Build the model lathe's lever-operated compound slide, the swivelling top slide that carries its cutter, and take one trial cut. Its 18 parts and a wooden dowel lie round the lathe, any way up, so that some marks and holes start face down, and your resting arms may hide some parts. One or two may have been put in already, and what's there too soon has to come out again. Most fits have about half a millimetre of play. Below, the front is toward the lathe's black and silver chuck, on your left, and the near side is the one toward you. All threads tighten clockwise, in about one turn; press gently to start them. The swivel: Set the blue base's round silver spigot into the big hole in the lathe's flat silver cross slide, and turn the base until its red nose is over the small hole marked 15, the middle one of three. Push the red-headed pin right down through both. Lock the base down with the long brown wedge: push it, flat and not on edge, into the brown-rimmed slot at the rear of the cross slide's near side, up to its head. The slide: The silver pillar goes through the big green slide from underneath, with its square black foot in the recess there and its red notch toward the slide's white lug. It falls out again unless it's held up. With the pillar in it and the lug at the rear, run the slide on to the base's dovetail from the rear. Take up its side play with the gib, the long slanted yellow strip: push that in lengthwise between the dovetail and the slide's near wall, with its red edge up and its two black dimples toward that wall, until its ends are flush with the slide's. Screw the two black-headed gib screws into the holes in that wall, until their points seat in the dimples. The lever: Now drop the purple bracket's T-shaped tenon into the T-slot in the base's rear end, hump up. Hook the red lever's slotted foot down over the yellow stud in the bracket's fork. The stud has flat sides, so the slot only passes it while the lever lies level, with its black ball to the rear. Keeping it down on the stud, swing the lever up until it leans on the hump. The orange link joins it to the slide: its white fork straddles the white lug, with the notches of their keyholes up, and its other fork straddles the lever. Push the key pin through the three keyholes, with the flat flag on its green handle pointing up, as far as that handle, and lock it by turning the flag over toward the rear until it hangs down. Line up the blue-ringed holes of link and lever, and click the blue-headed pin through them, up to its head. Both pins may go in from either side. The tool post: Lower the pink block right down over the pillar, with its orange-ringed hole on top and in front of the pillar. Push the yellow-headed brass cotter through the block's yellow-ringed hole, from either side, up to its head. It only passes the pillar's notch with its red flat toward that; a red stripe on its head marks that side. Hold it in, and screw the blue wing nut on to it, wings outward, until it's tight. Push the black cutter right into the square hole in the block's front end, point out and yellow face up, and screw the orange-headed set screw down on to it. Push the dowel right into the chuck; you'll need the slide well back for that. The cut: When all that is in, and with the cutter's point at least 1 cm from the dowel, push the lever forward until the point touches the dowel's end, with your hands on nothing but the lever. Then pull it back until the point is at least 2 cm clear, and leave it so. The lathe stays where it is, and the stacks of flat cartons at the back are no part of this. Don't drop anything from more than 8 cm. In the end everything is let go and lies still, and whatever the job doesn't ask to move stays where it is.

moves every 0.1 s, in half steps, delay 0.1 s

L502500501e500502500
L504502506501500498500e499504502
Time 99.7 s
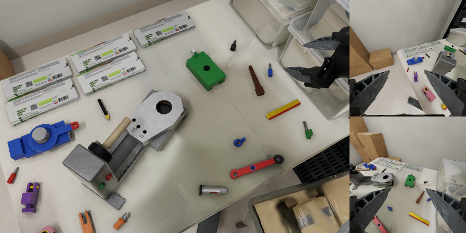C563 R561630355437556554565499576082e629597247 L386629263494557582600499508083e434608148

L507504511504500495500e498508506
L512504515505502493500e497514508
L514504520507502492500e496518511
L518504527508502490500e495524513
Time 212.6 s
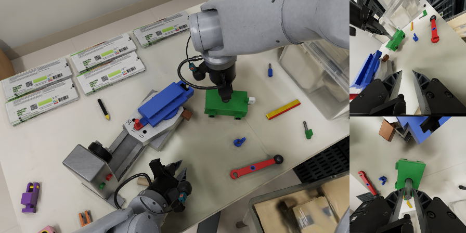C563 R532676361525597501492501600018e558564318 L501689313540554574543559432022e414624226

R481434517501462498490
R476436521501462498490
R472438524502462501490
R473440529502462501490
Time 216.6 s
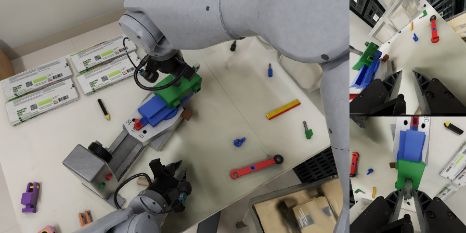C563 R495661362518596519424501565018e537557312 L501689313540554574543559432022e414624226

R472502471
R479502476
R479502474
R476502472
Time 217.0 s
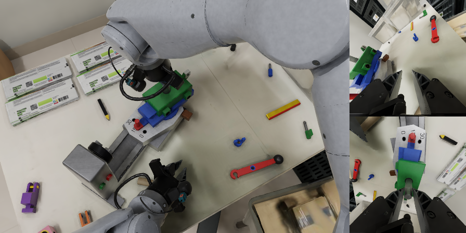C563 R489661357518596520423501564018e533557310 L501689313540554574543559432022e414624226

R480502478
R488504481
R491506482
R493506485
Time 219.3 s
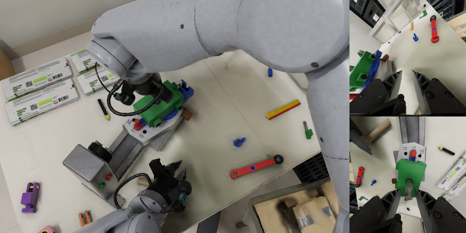C563 R484662349518596519423501564028e531557309 L501689313540554574543559432022e414624226

R496478499
R492458493
R515448495
R543450498503502499500
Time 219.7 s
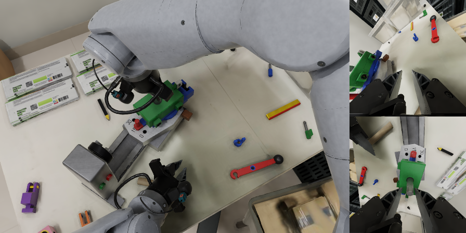C563 R485658348518597519423502564028e533554308 L501689313540554574543559432022e414624226

R565474508503506497510
R573500515506510496509
R573512515505510498505
R572514512503508497500
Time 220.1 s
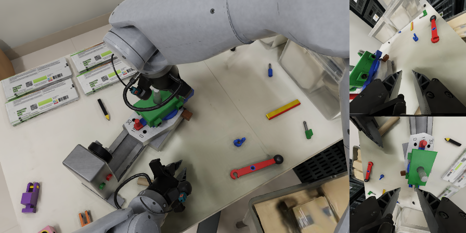C563 R497655348521596520426502567037e540549308 L501689313540554574543559432022e414624226

R572516512504508495500
R569518514504508495500
R569520514503510497500e543504511
R571520514505510498500e545506511
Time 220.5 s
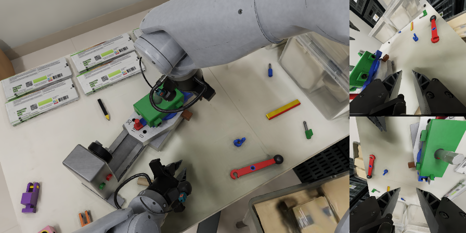C563 R511659351525594521430503571037e547548309 L501689313540554574543559432022e414624226

R570522512503510497500
R571524510503508497500
R569522514505508498500
R570522512504510495500
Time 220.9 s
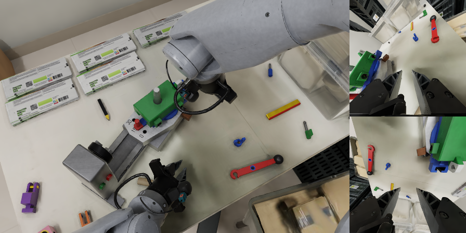C563 R525664353528593522434502575037e555550311 L501689313540554574543559432022e414624226

R569522514504510495500
R569524514503508497500
R571526510503508497500
R571528510504510495500
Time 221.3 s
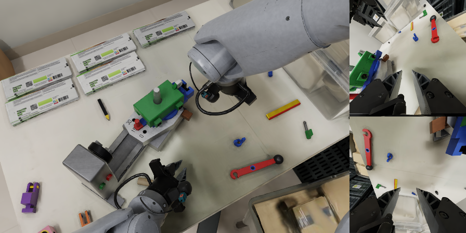C563 R539668355532592523439502579037e561551312 L501689313540554574543559432022e414624226

R571528510504510495500
R571528510502508494500
R571528510501510496500
R570528512503510497500e538524507
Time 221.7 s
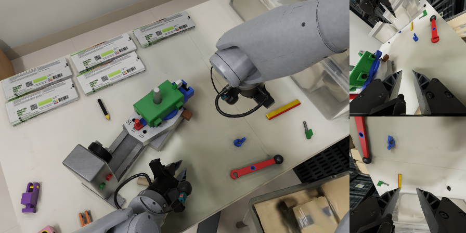C563 R552674357537590523444502583037e566554313 L501689313540554574543559432022e414624226

R569526514504508495500e539524505
R570528512503510497500
R570530512503510497500
R566526512504510495500
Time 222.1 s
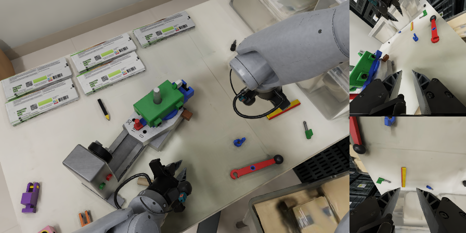C563 R566680359540589523448501586037e573559314 L501689313540554574543559432022e414624226

R544518509503506497500
R533518509
R529520508503504499500
R530520506
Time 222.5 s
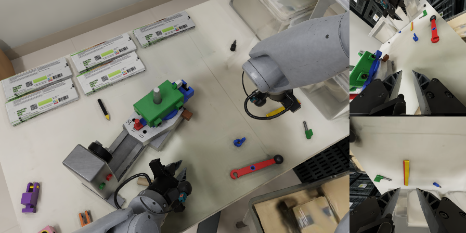C563 R574684361542588523451501587037e576562315 L501689313540554574543559432022e414624226

R523516506
R519514507
R517510506501502498500
R515508505
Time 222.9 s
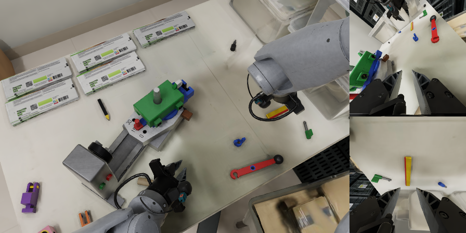C563 R578687361543587523453501588037e577564316 L501689313540554574543559432022e414624226

R513506506
R511506506
R511506506503502499500
R513506506
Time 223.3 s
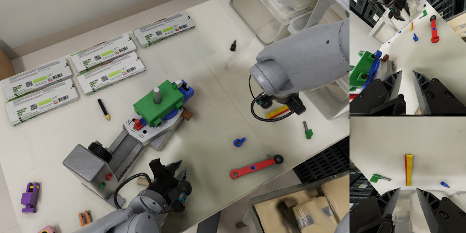C563 R580689361544587522453501588037e577566316 L501689313540554574543559432022e414624226

R509504505
R503500503
hold
R501498504
R502498505
R502498505
R501498503
R501498503
R502498505
R502500505
R502500505
R501498503
R501498504
R501498504
R504516506
R507532509
